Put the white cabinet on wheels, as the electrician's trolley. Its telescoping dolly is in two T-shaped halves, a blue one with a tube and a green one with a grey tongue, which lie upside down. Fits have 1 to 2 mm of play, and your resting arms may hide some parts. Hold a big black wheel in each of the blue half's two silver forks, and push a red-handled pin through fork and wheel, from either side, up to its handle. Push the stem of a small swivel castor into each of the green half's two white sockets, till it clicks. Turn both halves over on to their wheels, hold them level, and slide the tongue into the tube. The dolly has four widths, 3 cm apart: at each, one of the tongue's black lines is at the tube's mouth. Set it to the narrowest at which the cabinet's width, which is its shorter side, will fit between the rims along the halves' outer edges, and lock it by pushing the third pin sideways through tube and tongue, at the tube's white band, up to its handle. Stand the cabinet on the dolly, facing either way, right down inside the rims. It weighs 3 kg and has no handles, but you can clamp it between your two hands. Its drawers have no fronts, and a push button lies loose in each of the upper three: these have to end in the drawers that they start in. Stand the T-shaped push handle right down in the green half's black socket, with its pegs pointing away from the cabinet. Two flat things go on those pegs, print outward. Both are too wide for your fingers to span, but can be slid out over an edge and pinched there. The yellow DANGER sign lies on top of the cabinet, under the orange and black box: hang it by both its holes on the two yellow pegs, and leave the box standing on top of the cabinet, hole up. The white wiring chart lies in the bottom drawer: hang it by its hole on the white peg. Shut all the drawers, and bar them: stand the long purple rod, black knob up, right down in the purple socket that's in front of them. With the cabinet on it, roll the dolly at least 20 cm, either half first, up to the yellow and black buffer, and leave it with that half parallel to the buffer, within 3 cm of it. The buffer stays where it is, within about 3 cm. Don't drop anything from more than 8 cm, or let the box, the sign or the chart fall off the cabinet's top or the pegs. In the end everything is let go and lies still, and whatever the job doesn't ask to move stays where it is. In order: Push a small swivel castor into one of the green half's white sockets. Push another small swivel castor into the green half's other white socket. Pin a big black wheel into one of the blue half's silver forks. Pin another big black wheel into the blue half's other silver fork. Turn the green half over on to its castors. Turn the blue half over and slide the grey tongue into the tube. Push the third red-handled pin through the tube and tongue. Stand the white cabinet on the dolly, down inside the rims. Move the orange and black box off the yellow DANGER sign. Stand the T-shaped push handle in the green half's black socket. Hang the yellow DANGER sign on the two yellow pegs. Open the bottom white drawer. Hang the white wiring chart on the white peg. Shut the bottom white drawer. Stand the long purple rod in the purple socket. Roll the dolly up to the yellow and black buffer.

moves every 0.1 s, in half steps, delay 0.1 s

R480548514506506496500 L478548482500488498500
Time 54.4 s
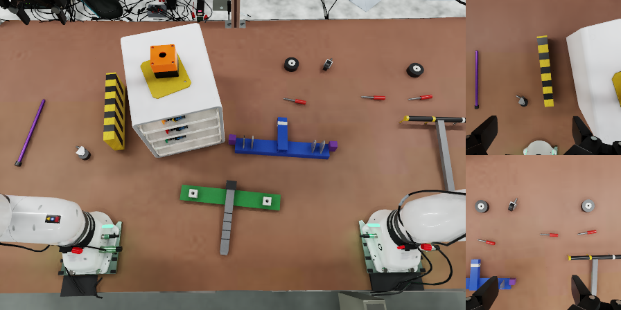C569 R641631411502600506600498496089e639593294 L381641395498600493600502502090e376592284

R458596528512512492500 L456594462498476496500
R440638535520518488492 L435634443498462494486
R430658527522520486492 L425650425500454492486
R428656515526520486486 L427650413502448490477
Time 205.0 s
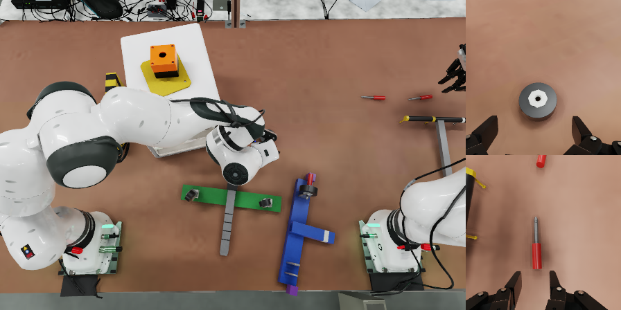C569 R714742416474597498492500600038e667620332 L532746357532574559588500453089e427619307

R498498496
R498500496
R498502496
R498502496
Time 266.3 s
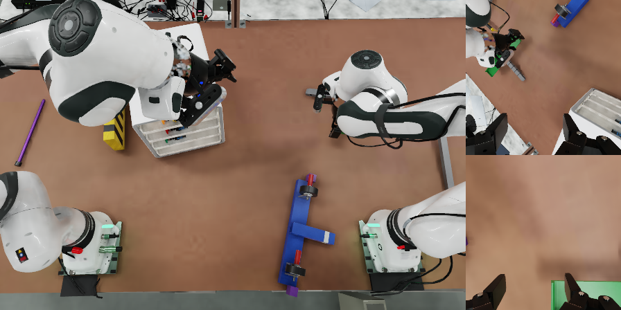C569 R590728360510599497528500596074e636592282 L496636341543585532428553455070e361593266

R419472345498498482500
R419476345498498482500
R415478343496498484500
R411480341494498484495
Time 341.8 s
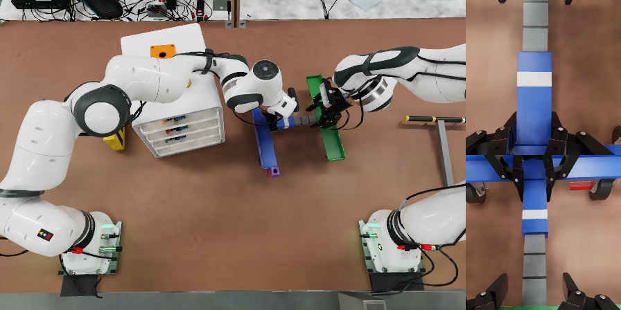C569 R575744381447584494488499599070e629599310 L541748375519598502514499401039e421645337

R498504498
R504476500
R508448500
R518412504
R530382504500502494500
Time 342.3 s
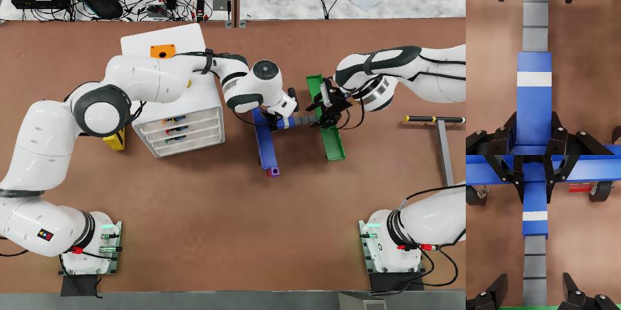C569 R575742381445584494488499599070e629599308 L541748375519598502514499401039e421645337

R576376517498506488494
R618382527498510484494
R656414537498514482488
R676444544498516480493
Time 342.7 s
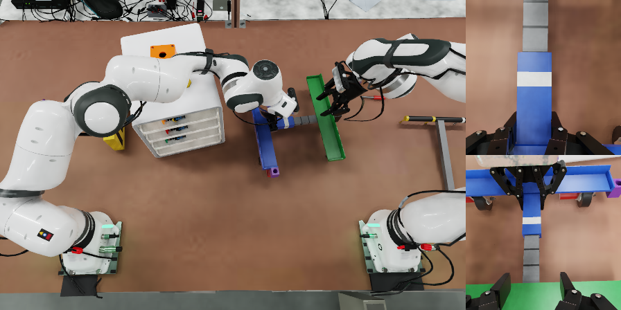C569 R585726385448585495489499599064e633595298 L541748375519598502514499401039e421645337

R682474550496516480488
R677490556494516480494
R671498564494514480489
R671504572494514480494
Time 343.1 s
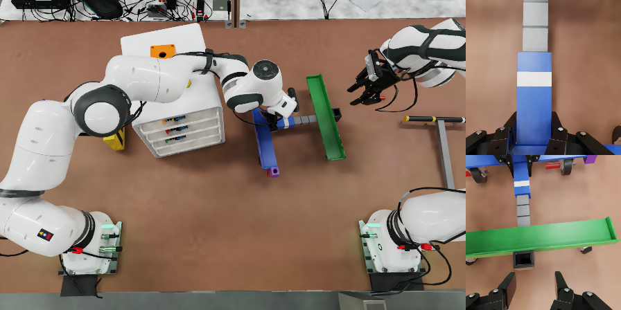C569 R612721392455589499496499600051e638593294 L541748375519598502514499401039e421645337

R671514578494514480489
R673524582494514480494
R675538584494516480492
R675546586492514480500
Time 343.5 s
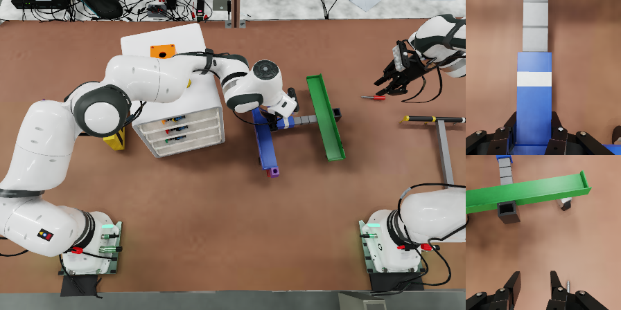C569 R637720400462592503504498600040e642595299 L541748375519598502514499401039e421645337

R657566581494514478500
R641584577494512478500 L502504502
R595592563494508482500 L502504502
R558594551496504484500 L502504502
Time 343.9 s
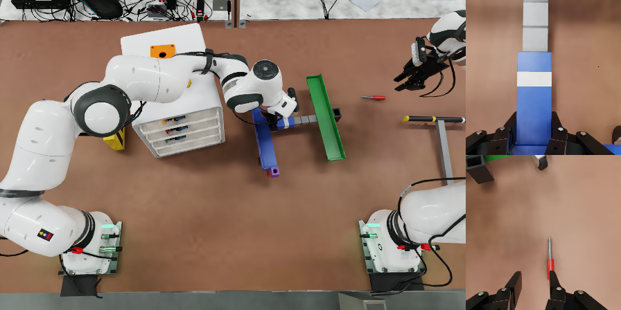C569 R659728409468595505512499599038e646599310 L541748375519598502514499401039e421645337

R528580538498502486500 L502504502
R514562530498500488500 L502504502
R506542526500498490500 L502504502
R504530526500498492500 L502504502
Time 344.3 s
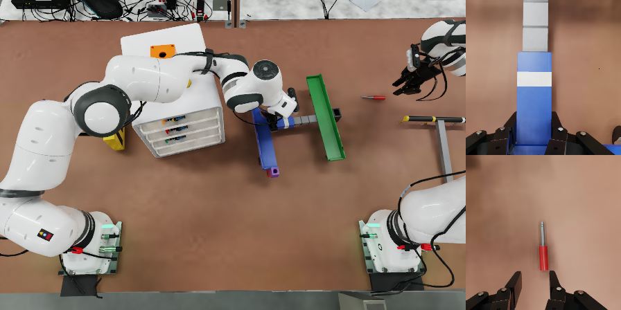C569 R663739411471596503514501599038e648604318 L541748375519598502514499401039e421645337

R506520524502498492500 L502504502
R508514524502500494500 L502504502
R508512524502500494500 L502504502
R508512522502500494500 L502504502
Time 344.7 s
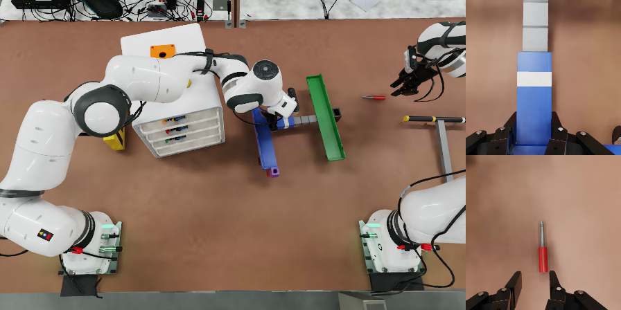C569 R662741411472596503514501599038e648604320 L541748375519598502514499401039e421645337

R508512522502500494500 L502504502
R508512522502500494500 L502504502
R506512520 L502504502
R506510514 L502504502
R506506508 L502504502
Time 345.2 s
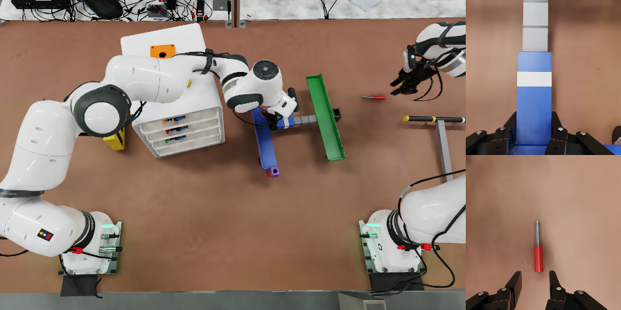C569 R662742414473596504514499599038e648605321 L541748375519598502514499401039e421645337

R506502502 L502504502
R506498498 L502504502
R504496496 L502504502
R504496494 L502504502
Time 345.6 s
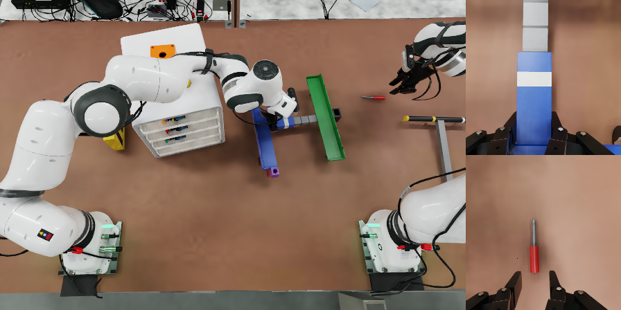C569 R663743415474596504513499599038e648606322 L541748375519598502514499401039e421645337

R502496494 L502504502
R500496496 L502504502
R498496496 L502504502
R498496496 L502504502
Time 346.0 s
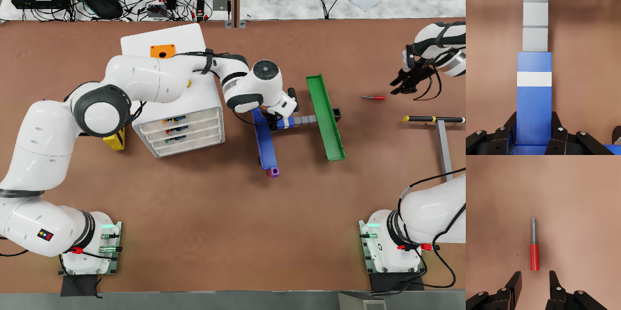C569 R663743415475597504514500599038e648606322 L541748375519598502514499401039e421645337

R498496496 L502504502
R498496496 L502504502
R498496496 L502504502
R498496496 L502504502
R498496496 L502504502
R498496496 L502504502
R498496496 L502504502
R498496496 L502504502
R488522494 L502504502
R480542492498498500500 L502504502
R474558492 L502504502
R476566500 L502504502
R480568506 L502504502
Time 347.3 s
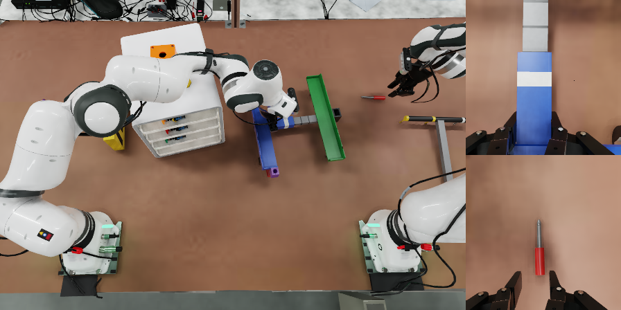C569 R661745413475597502513501599038e647606323 L541748375519598502514499401039e421645337

R484564512 L502504502
R486556514 L502504502
R486548514504500504500 L502504502
R486542516504500504500 L502504502
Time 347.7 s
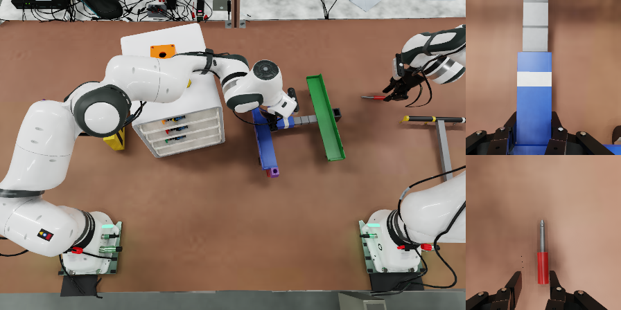C569 R659752412476597501512502599038e647608326 L541748375519598502513499401039e421645337

R488540518504500504500 L502504502
R488540518504500504500 L502504502
R490542518504500504500 L502504502
R490538518506500504500 L502504502
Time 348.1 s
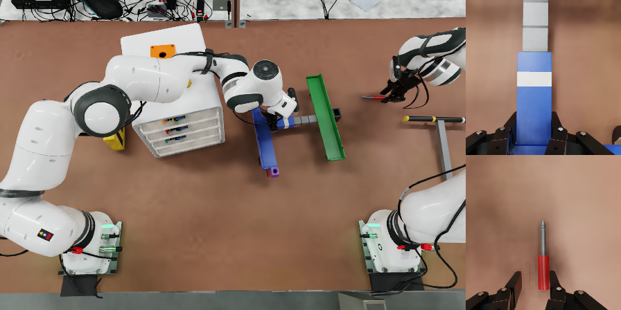C569 R658754411476597501512502599038e647610327 L541748375519598502513499401039e421645337

R492532518506500506500 L502504502
R494526518506500506500 L502504502
R496524518504500506500 L502504502
R496522518504500504462 L502504502
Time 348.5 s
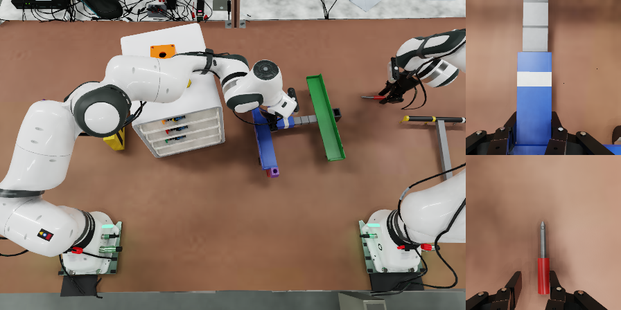C569 R658756411476597501512502599038e647610328 L541748375519598502513499401039e421645337

R496522518504500504462 L502504502
R498520518504500504464 L502504502
R500516514504500504481 L502504502
R500514508502500502484 L502504502
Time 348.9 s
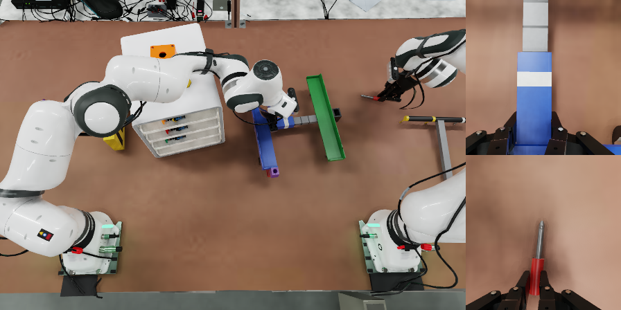C569 R657757413475597503512501599016e647611329 L541748375519598502513499401039e421645337

R500514504500500500484 L502504502
R500514502500500498484 L502504502
R500514502 L502504502
R500514502 L502504502
R500514500 L502504502
R500514500 L502504502
R500514500 L502504502
R500514500 L502504502
R500514500 L502504502
R500514500 L502504502
R500514500 L502504502
R500514500 L502504502
R500514500 L502504502
R500514500 L502504502
R500484500 L502504502
R500454500 L502504502
R490420500488524502490 L502504502
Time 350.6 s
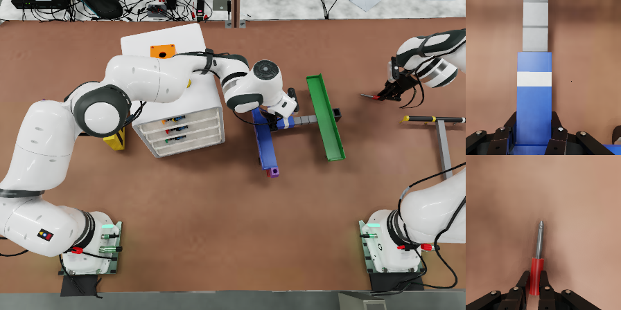C569 R657757414474596504512499599016e647611329 L541748375519598502513499401039e421645337

R478386496478548506490 L502504502
R464364492468566508490 L502504502
R454356486464574506490 L502504502
R442364481462578504490 L502504502
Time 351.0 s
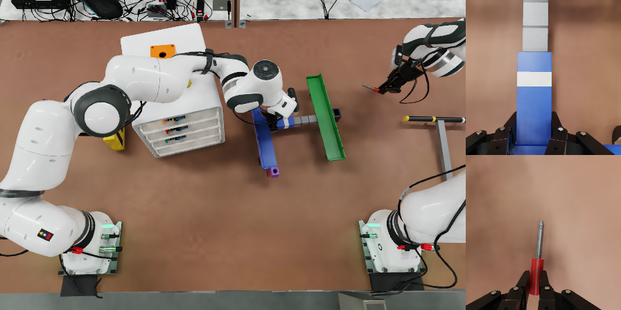C569 R653745417469595502535510593016e646609326 L541748375519598502513499401039e421645337

R436376477460578502490 L502504502
R434390477458578500490 L502504502
R434400477456578498490 L502504502
R434408477454578496490 L502504502
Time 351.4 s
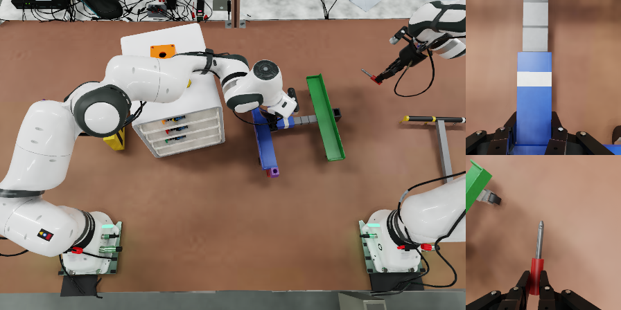C569 R642729418464593497568528568016e643604320 L541748375519598502513499401039e421645337

R434414479452578496490 L502504502
R434420479452578494490 L502504502
R434424481452578494490 L502504502
R430430481452578494490 L502504502
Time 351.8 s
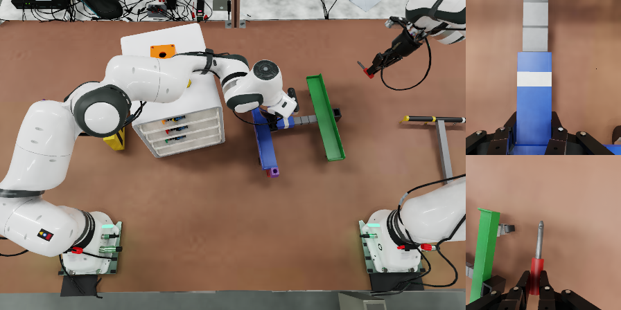C569 R629719418461592491587540528016e640603319 L541748375519598502513499401039e421645337

R428434481452578494490 L502504502
R424440483452578494490 L502504502
R422446485450578494490 L502504502
R422454485450578492490 L502504502
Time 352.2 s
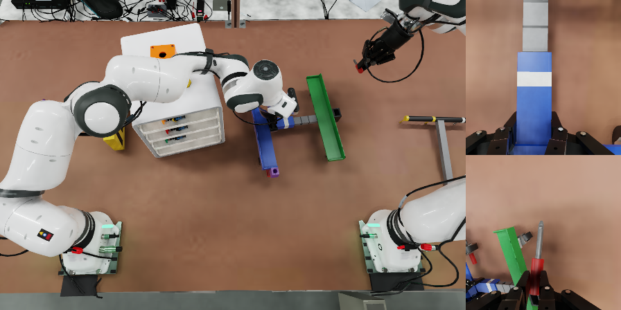C569 R617712418458590486590540483016e638603319 L541748375519598502513499401039e421645337

R422462487448578490490 L502504502
R422472491448576490490 L502504502
R422480493446576488490 L502504502
R422490495444574487490 L502504502
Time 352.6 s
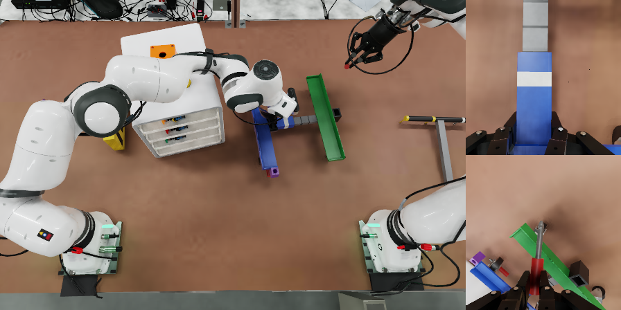C569 R603707417454587482576528441016e635604319 L541748375519598502513499401039e421645337

R422496497444574485490 L502504502
R422504497442574483490 L502504502
R422508497442572483490 L502504502
R422512497440572481490 L502504502
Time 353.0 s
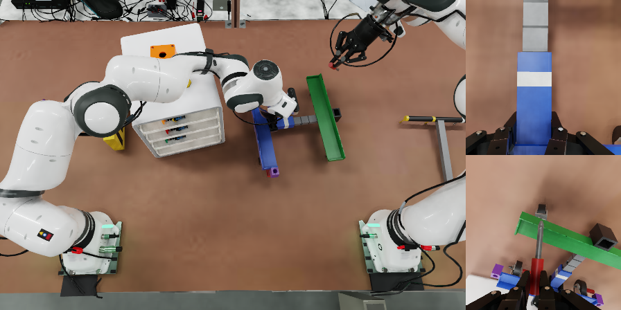C569 R590708417450584477548505413016e632606322 L541748375519598502513499401039e421645337

R424516497440570481490 L502504502
R426522497440570479490 L502504502
R426526495440568479490 L502504502
R428532493438568477490 L502504502
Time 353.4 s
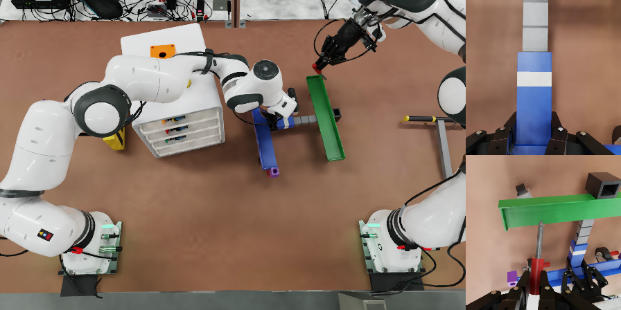C569 R577712417447580472514475404016e627610327 L541748375519598502513499401039e421645337

R428538493438566475490 L502504502
R430546493438566473490 L502504502
R430550493438564473490 L502504502
R434558489436564471490 L502504502
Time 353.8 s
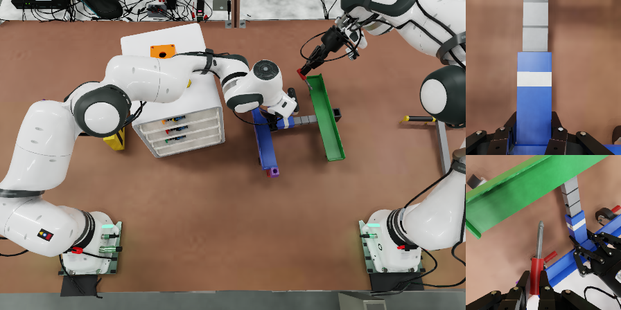C569 R564719416444576467479448417016e623615332 L541748375519598502513499401039e421645337

R438564489436562471490 L502504502
R444572485436562469490 L502504502
R450576482436560467490 L502504502
R464570474442554469490 L502504502
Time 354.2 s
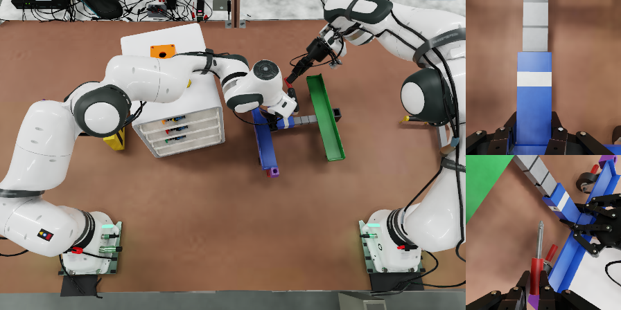C569 R554730414441570461450430449016e618622336 L541748375519598502513499401039e421645337

R476562472448548472490 L502504502
R492546472464534478490 L502504502
R502530472478522482490 L502504502
R506516474488512488490 L502504502
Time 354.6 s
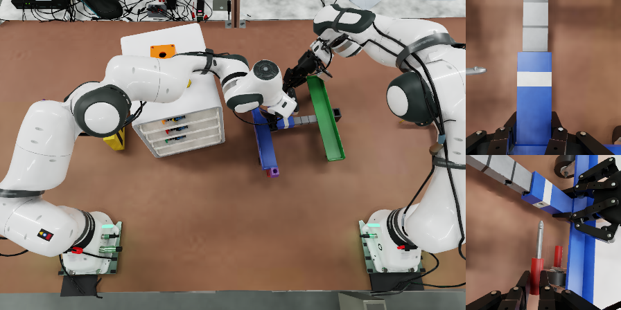C569 R549741410439567458435427479016e614628340 L541748375518598502513499401039e421645337

R508508474492508490490 L502504502
R508500478494506492490 L502504502
R508496482496506492490 L502504502
R508492484496506492490 L502504502
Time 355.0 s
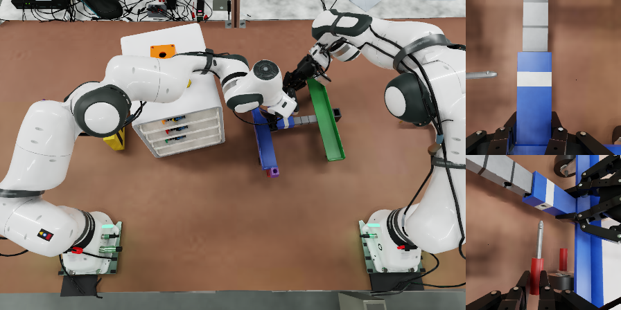C569 R550744408439567457433428482016e613629340 L541748375518598502513499401039e421645337

R508490486496504492490 L502504502
R506488486496504492490 L502504502
R506488486496504492490 L502504502
R506486486498502494490 L502504502
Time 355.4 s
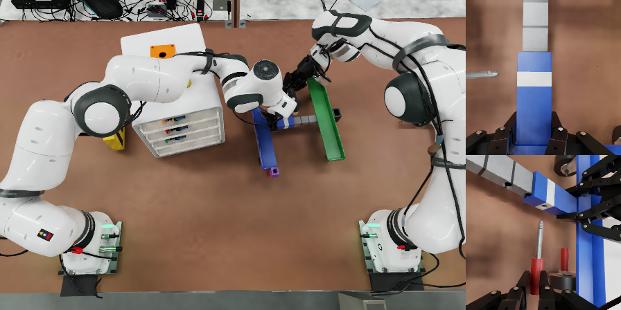C569 R550745408439567458432428484016e613629340 L541748375518598502513499401039e421645337

R504484486 L502504502
R504484488 L502504502
R504488492 L502504502
R504494496 L502504502
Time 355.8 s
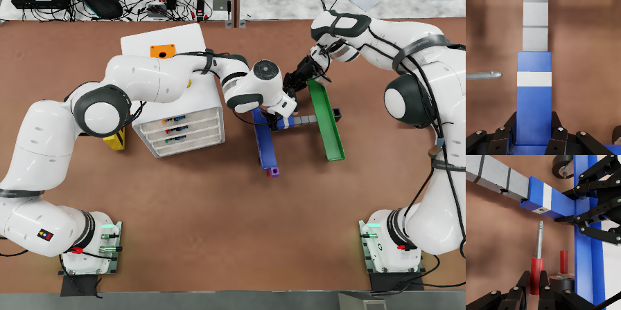C569 R550743406440568458431429485016e612627338 L541748375518598502513499401039e421645337

L502504502
R502504502 L502504502
R500506504 L502504502
R500506504 L502504502
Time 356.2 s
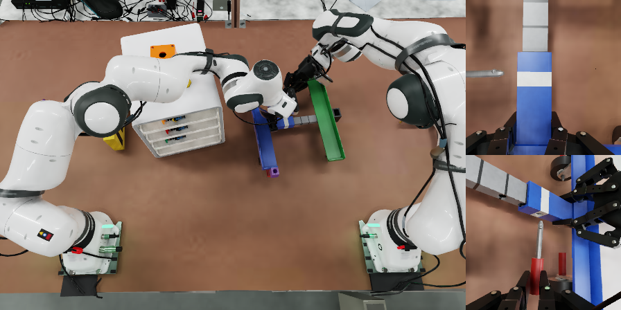C569 R551742406440568458431430485016e613626337 L541748375518598502513499401039e421645337

R500506504 L502504502
R500506504 L502504502
R500504504 L502504502
R500504502 L502504502
R500504502 L502504502
R500504502 L502504502
R500504502 L502504502
R500504502 L502504502
R500504502 L502504502
R500504502 L504504502
R500504504 L504504502
R500502504 L504504502
R498502504 L504504502
L504504502
L502504502
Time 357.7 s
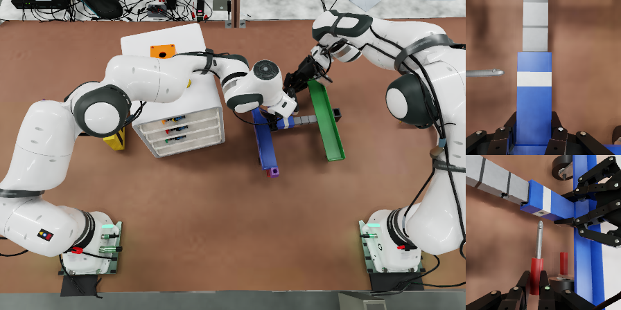C569 R551743406440568458431430485016e613626338 L541748375518598502513499401039e421645337

L504504502
L504504502
L504504502
L504504502
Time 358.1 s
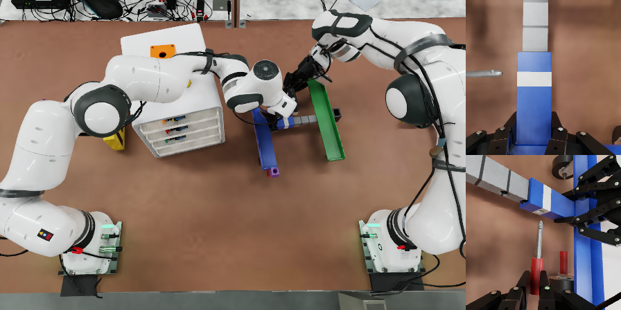C569 R550743406440568458431430484016e613627338 L541748375518598502513499401039e421645337

L504504502
R500498492502502500490 L504504502
R498498488504504500490 L504504502
R498498486 L504504502
R496498480504506500490 L504504502
R496494474506506500490 L504504502
R496490474506506502490 L504504502
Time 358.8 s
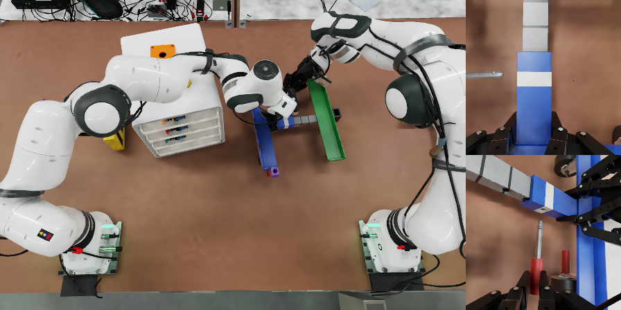C569 R550745407440569459430430484016e612627338 L541748375518598502513499401039e421645337

R498484474504506502490 L504504502
R498478478502506502490 L504504502
R498478482502506502490 L504504502
R496478484502506504490 L504504502
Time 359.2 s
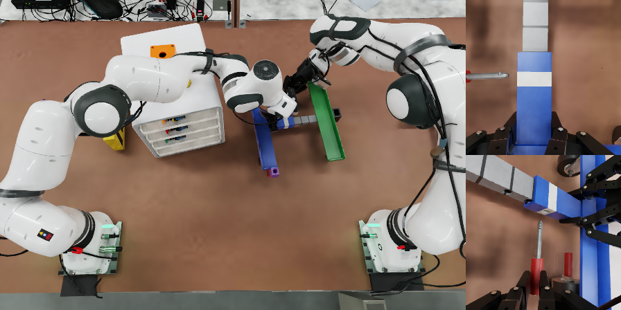C569 R550746405441570460430431483016e612626337 L541748375518598502513499401039e421645337

R498480484502506502490 L504504502
R498484482500506502490 L504504502
R502490482 L504504502
R504498486 L504504502
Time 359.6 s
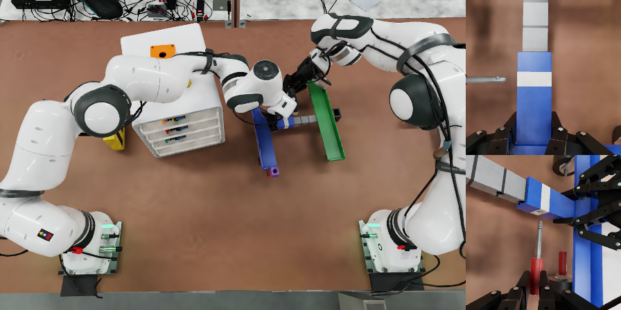C569 R549743405439570462431430483016e613623335 L541748375518598502513499401039e421645337

R506506492 L504504502
R504508500 L504504502
R502508504 L504504502
R498504506 L504504502
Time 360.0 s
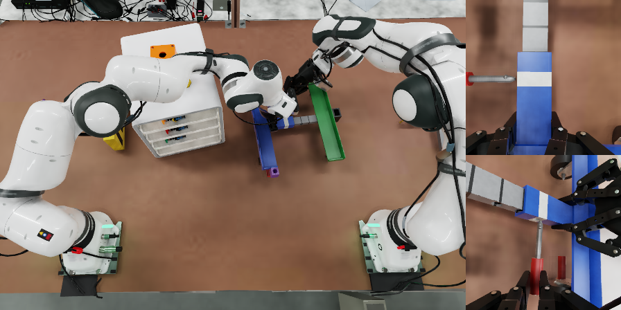C569 R550743403439569462430430484016e613622334 L541748375518598502513499401039e421645337

R498504506 L504504502
R496504506 L504504502
R496504506 L504504502
R498504506 L504504502
R498504506 L504504502
R498504506 L504504502
R498504506 L504504502
R498504504 L504504502
R498504504 L504504502
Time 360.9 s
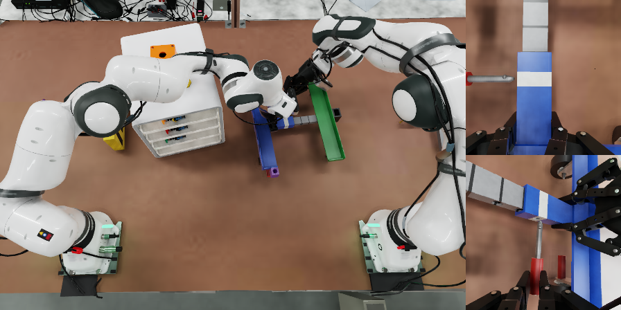C569 R550742403439570462430430484016e613622334 L541748375518598502513499401039e421645337

R500504502 L504504502
L504504502
L504504502
L504504502
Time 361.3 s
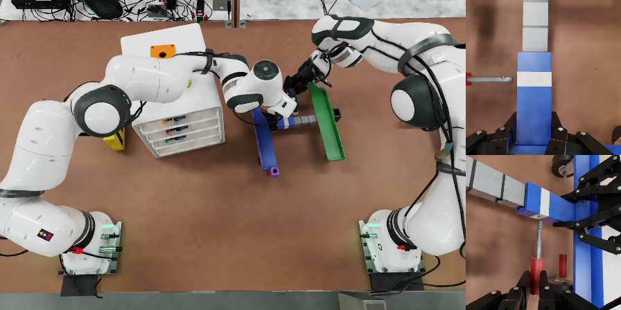C569 R550743404439570462430430484016e612622335 L541748375518598502513499401039e421645336

L504504502
R500496498 L504504502
R502498494502500500490 L504504502
R502498490504500500490 L504504502
R502498490 L504504502
R502498490 L504504502
R502498492 L504504502
R502498492 L504504502
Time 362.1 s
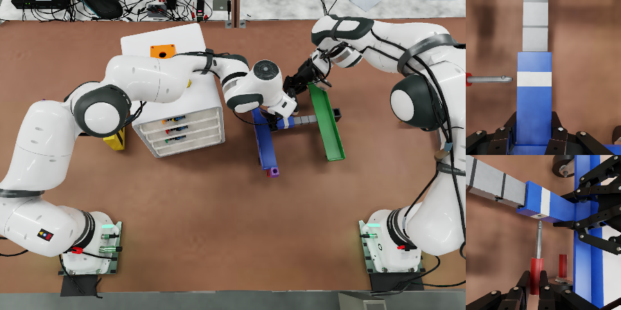C569 R549743404439570462430430483016e612623335 L541748375518598502513499401039e421645336

R504498492 L504504502
R504496492 L504504502
R504492492 L504504502
R502490494 L504504502
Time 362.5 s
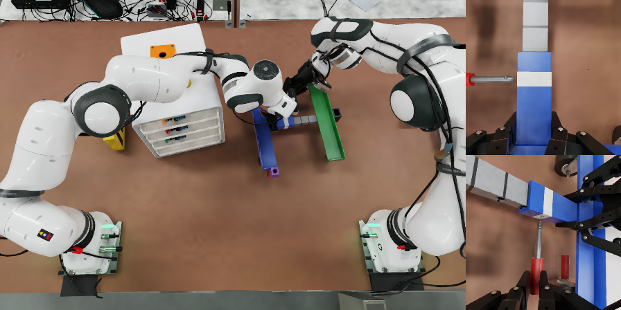C569 R550744403439570463430431483016e612622334 L541748375518598502513499401039e421645336

R500490496 L504504502
R500494498 L504504502
L504504502
L504504502
